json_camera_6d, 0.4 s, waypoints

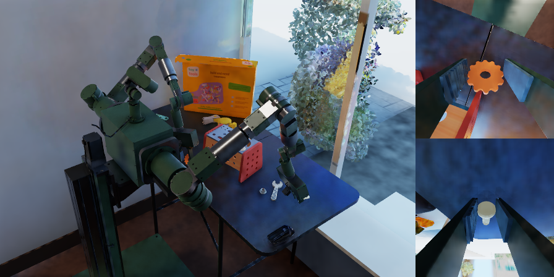R 386 252 1829, 35 68 64, -40 -51 76, 24. L -97 95 2024, 20 89 42, -81 -9 58, 51. Camera 1287, 0 -83 -56
{"right": {"position": [0.386, 0.252, 1.829], "rotation": [-0.845, 0.526, -0.092, -0.401, -0.510, 0.761], "gripper": 0.024}, "left": {"position": [-0.097, 0.095, 2.024], "rotation": [-0.549, 0.452, -0.703, -0.812, -0.090, 0.576], "gripper": 0.051}}

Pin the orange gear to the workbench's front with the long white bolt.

{"right": {"position": [0.386, 0.252, 1.829], "rotation": [-0.845, 0.526, -0.092, -0.400, -0.510, 0.761], "gripper": 0.000}, "left": {"position": [-0.010, 0.078, 2.003], "rotation": [-0.523, 0.668, -0.530, -0.659, 0.078, 0.748], "gripper": 0.010}}
